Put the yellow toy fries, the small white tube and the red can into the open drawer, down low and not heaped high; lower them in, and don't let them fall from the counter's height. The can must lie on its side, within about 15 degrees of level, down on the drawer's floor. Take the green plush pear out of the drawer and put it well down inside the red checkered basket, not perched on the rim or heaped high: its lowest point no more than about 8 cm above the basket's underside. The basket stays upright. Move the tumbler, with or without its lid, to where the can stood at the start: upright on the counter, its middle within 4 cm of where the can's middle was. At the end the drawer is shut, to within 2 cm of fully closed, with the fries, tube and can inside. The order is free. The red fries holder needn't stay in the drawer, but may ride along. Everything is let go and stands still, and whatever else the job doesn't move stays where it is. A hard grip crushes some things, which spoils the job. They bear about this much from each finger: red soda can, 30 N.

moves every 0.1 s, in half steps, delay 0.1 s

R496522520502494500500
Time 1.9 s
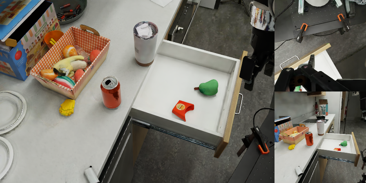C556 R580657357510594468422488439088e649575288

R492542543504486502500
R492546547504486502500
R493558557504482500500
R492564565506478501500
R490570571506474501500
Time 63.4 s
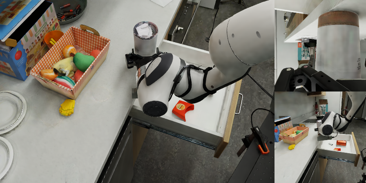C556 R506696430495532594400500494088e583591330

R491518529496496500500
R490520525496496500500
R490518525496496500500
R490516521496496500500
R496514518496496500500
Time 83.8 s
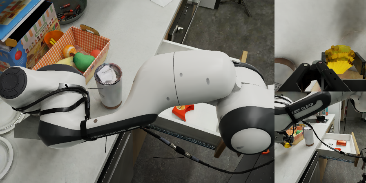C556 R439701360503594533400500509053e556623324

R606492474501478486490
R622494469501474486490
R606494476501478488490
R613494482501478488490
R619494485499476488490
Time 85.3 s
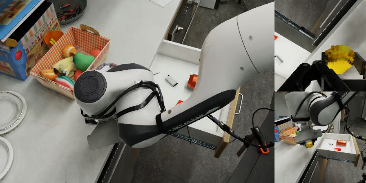C556 R482701356504595529404512475053e586587325

R596502523498480498490
R595506528498478498490
R600512535498476498490
R585510530498480498490
R582514539500478498490
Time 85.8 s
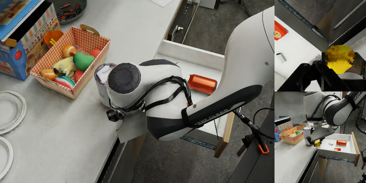C556 R496704362502596528407512464053e595581324

R576516545500476500490
R577522555500474500490
R567518550500478500490
R559524555500478500490
R552530560500476502490
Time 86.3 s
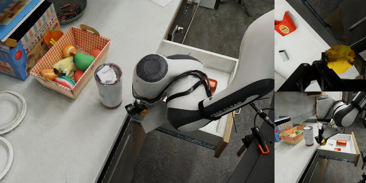C556 R507710372498596526412511454053e600579324

R548538566500474502490
R541534559502478502490
R536542561502476502490
R530548564502474504490
R529554572500472504490
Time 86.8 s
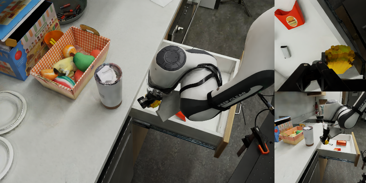C556 R514715383492596526417508445053e602580329

R523546558500476502490
R520550562500476504490e486526545
R512550567502474504490
R511556575503472506490
R506548564502476504490
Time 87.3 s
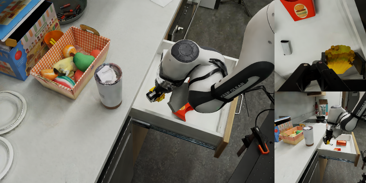C556 R519724394486596523424504435053e601584338

R502554566503474506490
R502560570503472508490
R503568578505470508490
R504558564505476506490
R501568556505476508490
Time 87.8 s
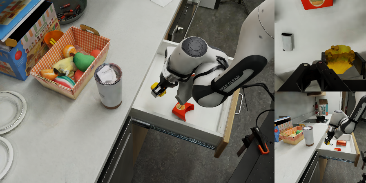C556 R522733406478595522432501427053e600591348

R496574549505474508490
R496570541505474508490
R501572530505482506490
R504566522504488502490
R501550514504490500490
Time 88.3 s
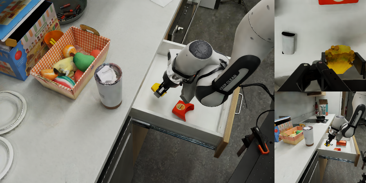C556 R523744411472594520438498422053e598600357

R495544509504492498490
R493536507504492498490
R495530507504492498490
R495530507504494500490
R497528506504494500490
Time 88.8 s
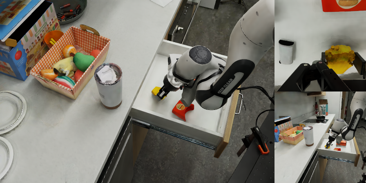C556 R523750411471594519439498421053e595604359

R497528506504494498490
R496524504504496498490
R500516502504496498518
R504510498504496498518
R506506497502496498518
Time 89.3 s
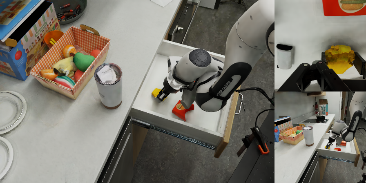C556 R523752411471594520440499420061e593606360

R506504497502496498510
R506504497
R506504497
R506504497
R506504497
R506504497
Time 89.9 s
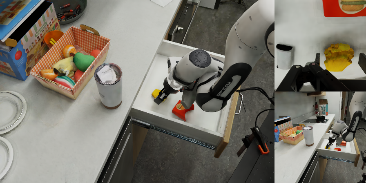C556 R524753411472594520441499420071e593606359

R504502500
R500502498
hold
R498502498
hold
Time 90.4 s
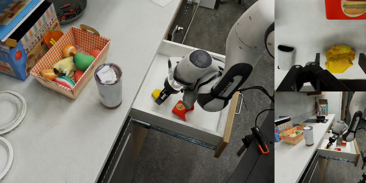C556 R524753411472594520441500419071e593606359

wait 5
R505468493
R513438487500500498500
R527424484499500494500
R545420482499502490500
R572424479502502482460
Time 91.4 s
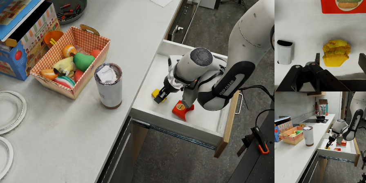C556 R524747410471594520440499420071e596602357

R594432473502500476460
R601438467504498474460
R607438462502498474460
R609438462502498476460
R611436462500498476464
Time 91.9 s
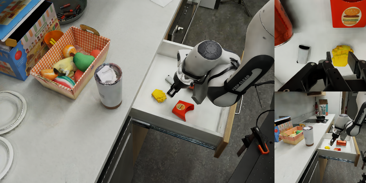C556 R537738408481596522438506422025e604591350

R591448468500498480475
R590448470498498480485
R593446467498498480500
R599442467496496480500
R586450472498496482500
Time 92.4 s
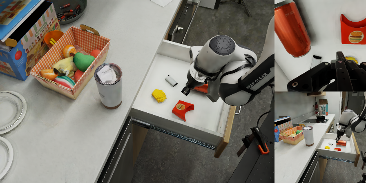C556 R551731405489597522439511422000e611583341

R590448472499496484500
R594446469497496484500
R602442469496494482500
R586450472497494484500
R590450472497494486500
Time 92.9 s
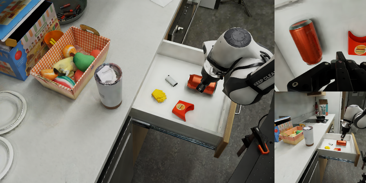C556 R564723403495598521440514421000e617577330

R596452469495492486500
R604450469495492486500
R586458470495492488500
R589464468495492490500
R597470465493490491500
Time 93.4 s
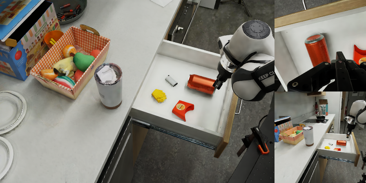C556 R577716401499598519443515419000e620573318

R607472464491490493500
R583476466493490495500
R579488465492490497500
R579502463492488497500
R589512462490486497500
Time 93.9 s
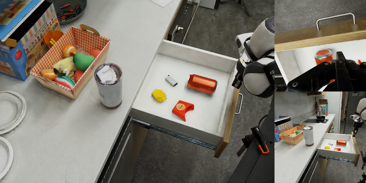C556 R593714399501599516446514417000e623572310

R573510467492488499500
R564528472492488501500
R556544477492486503500
R558562479490484503500
R549560484490486503500
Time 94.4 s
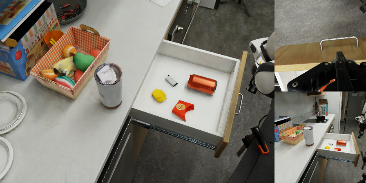C556 R606720395501599512451511413000e625572312

R535574491490486505500
R522586500491484507500
R518598502489482507500
R510580505490486505500
R501584510490484505500
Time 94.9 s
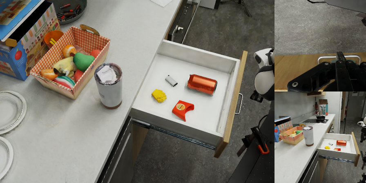C556 R612733393497600506458505410000e624575327

R491586513491484507500
R483582512492488505500
R479578512494492503500
R473556508496496502500
R466534507496496502500
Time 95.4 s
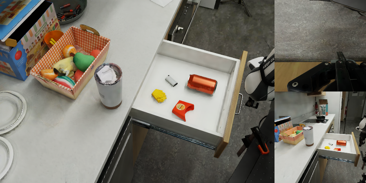C556 R611746394496600502462501407000e622581342

R459518510
R455506514
R445502517500502504500
R436502520501506506500
R414504530503508508500
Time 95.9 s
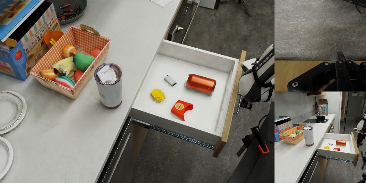C556 R606748396495600502463500407000e619584346

R397504539505512510500e462518520
R397504539505512510500
R390504544507512511500
R386504544507512511500
R394504544505512512500
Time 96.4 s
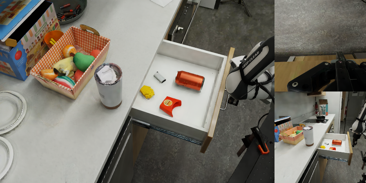C556 R592748401492600506457502410000e614586348

R392504544505514512500
R390504546507516511500
R396504546507514511500
R392504548507514511500
R390504548507514511500
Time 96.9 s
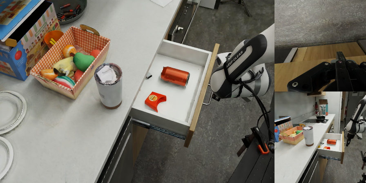C556 R576748407488599510450502413000e609589350

R398502545507514511500
R396502548507514511500
R394502550507516511500
R400502547505514512500
R396502550507514511500
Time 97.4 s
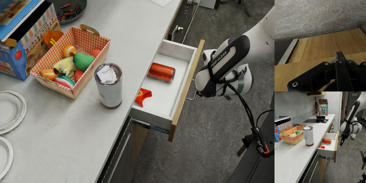C556 R561748413484598514444503417000e602593352

R394502550507516511500
R398502549507516511500
R394500550507516511500
R392500550507516511500
R398500547507514511500
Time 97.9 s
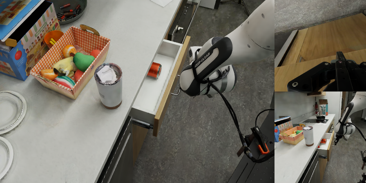C556 R546748420480596519437502423000e594598353

R394500548507514511500
R398500545507514511500
R407498542505512512500
R417498538505512510500
R429498533503510510500
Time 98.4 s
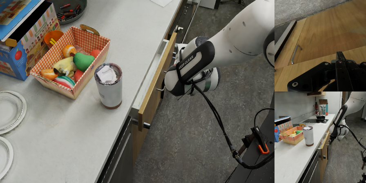C556 R531748426477594524432502427000e586603352

R438496526503508508500
R453496518501506506500
R459496516501506506500
R461496514501506506500
R461496514501506506500
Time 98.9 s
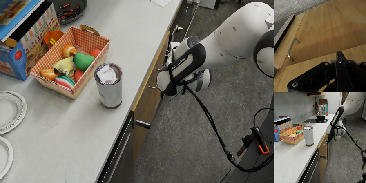C556 R525748428476594526429502429000e583606352

R465496511500504504500
R465494509501504506500
R462490505501504506500
R464488503499502506500
R466488503499502506500
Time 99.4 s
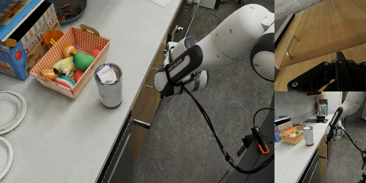C556 R523748429476593527428502430000e581607351

R468490503
R472490501
R474492500
R474492500
R474492500
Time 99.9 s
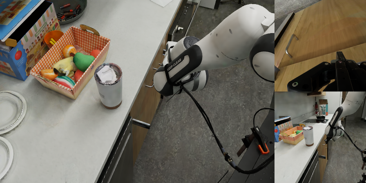C556 R522748429475593527428502431000e581607351

R476492500
R480494498
R486496497
R490500497
R490500497
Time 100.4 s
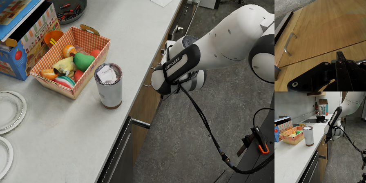C556 R520747430474593528427500432000e580607351

R490500497
R511482483500496500540
R530464471500496502540
R549448461500496502540
R500500500500500500540
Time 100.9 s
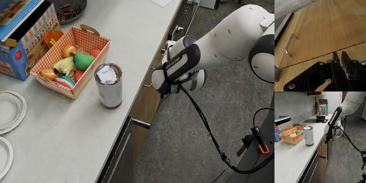C556 R521747430475593528426500432023e581607351

R500500500500500500540
R494506503500500500540
R488504497500498500540
R484500495500498500536
R480496496500498502526
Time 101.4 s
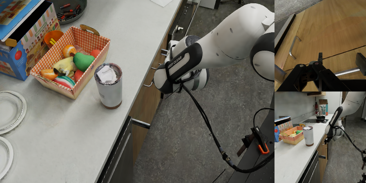C556 R524748431476593528426501433072e581607351

R475492494500498502516e496500496
R473490494500498504507
R471486495
R471486495
R471486495
R494480482
R517476468
R542474458502496504500
